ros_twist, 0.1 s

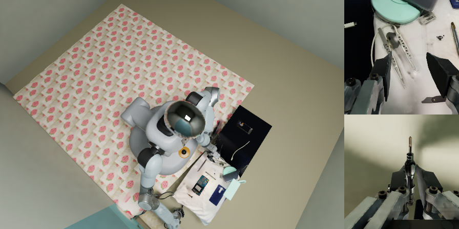R 385 -378 62, 13 27 -95, -93 -31 -21, 14. L 358 117 327, 65 -6 -76, -10 -99 -1, 41. Camera 138 -197 1836, -20 25 -95, 79 61 0

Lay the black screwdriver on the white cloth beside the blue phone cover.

right_twist: {linear: {x: 0.030, y: -0.146, z: 0.238}, angular: {x: -0.33, y: 0.09, z: 0.68}}
right_gripper: {position: 0.000}
left_twist: {linear: {x: 0.000, y: 0.000, z: 0.000}, angular: {x: 0.00, y: 0.00, z: 0.00}}
left_gripper: {position: 0.042}
